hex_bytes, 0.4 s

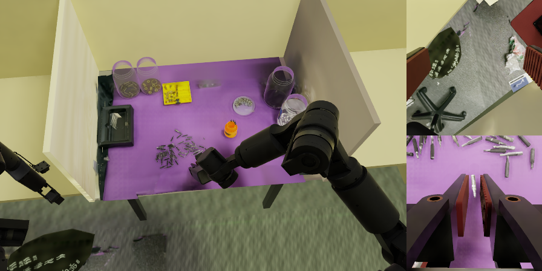R -28 1121 508, -26 83 49, 88 0 47, 11. L -467 967 347, 4 100 2, 79 -2 -62, 86. Camera 1155, 0 87 49, 100 0 0

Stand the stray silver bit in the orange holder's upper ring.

7B980079F7FF80B804DC2800800800800800800000
